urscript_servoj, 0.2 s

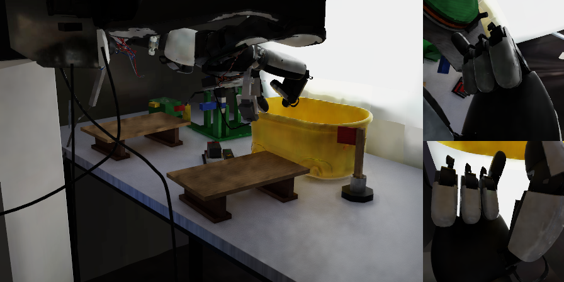R joints -21 -66 30 -93 -92 61, 410 -108 169, 46 55 -70, -85 49 -17, 31, tips 33 103 75, 35 46 80, 22 77 10, 38 76 -3, 52 74 -17. L joints 47 -32 45 -163 37 -71, 464 247 199, 51 16 -85, 44 -89 9, 36, tips 32 -99 75, 33 -37 77, 21 -71 12, 36 -70 -1, 51 -70 -13. Camera -400 -886 438, 60 74 -30, 78 -63 0
servoj([-0.3678, -1.1572, 0.5315, -1.6256, -1.5978, 1.0632]) # right
rq_move(171) # right
set_thumb([0.033, 0.103, 0.075]) # right
set_index([0.035, 0.046, 0.080]) # right
set_middle([0.022, 0.077, 0.010]) # right
set_ring([0.038, 0.076, -0.003]) # right
set_little([0.052, 0.074, -0.017]) # right
servoj([0.8216, -0.5652, 0.7923, -2.8519, 0.6407, -1.2412]) # left
rq_move(157) # left
set_thumb([0.032, -0.099, 0.075]) # left
set_index([0.033, -0.037, 0.077]) # left
set_middle([0.021, -0.071, 0.012]) # left
set_ring([0.036, -0.070, -0.001]) # left
set_little([0.051, -0.070, -0.013]) # left

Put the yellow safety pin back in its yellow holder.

servoj([-0.4678, -1.0225, 0.4715, -1.6953, -1.5595, 1.2212]) # right
rq_move(152) # right
set_index([0.035, 0.047, 0.079]) # right
servoj([0.7236, -0.5674, 0.8079, -2.8420, 0.5121, -1.3194]) # left
rq_move(140) # left
